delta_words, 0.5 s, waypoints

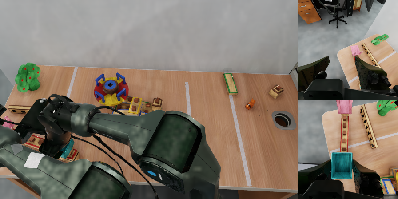R -256 614 287, -34 93 12, 31 -1 95, 52. L -419 510 256, -56 77 32, 49 0 87, 73. Camera 712, 0 81 58, 100 0 0

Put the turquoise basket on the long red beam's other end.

R right 5 up 10 near 2 tipnear 1 tipright 3 close 41 L right 0 tipaway 0 open 1
